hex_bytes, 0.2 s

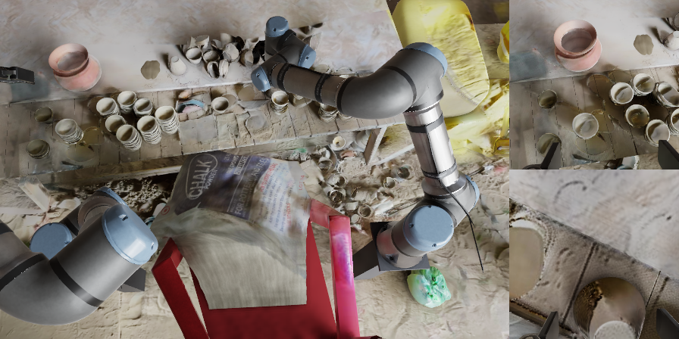R 74 1097 893, 1 100 0, 84 0 55, 87. L -611 686 582, -3 86 50, 100 3 2, 88. Camera 1119, 0 90 43, 100 0 0

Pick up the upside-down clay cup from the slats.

7FE7FF81480080080074E800800800800800800000
